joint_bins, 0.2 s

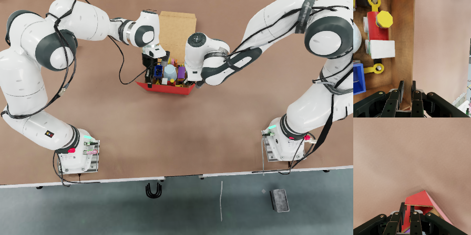R joints 13 22 43 -132 -25 146 -146, 278 -82 77, 0 0 -100, -67 74 0, 14. L joints -34 29 -13 -113 -14 111 62, 276 140 80, -57 10 -82, -80 14 58, 18. Camera -255 16 1139, 31 0 -95, -6 -100 -1

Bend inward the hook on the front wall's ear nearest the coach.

129 128 128 128 128 128 128 52 128 128 128 128 128 128 128 50
